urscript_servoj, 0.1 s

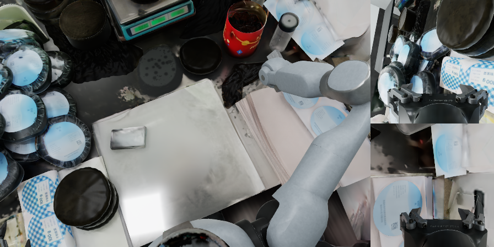R joints 52 39 -141 87 129 -38 54, 408 -698 167, 0 -77 -64, -1 -64 77, 81. L joints 63 43 53 -131 -9 -12 -43, 291 449 245, 80 -13 -58, -60 -15 -79, 101. Camera 78 -15 1277, 30 -13 -95, -40 -92 0
servoj([0.9084, 0.6752, -2.4525, 1.5189, 2.2589, -0.6652, 0.9503]) # right
rq_move(53) # right
servoj([1.1035, 0.7565, 0.9299, -2.2891, -0.1531, -0.2070, -0.7484]) # left
rq_move(1) # left

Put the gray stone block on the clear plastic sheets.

servoj([0.8920, 0.6725, -2.4585, 1.4982, 2.2355, -0.6560, 0.9195]) # right
rq_move(49) # right
rq_move(0) # left
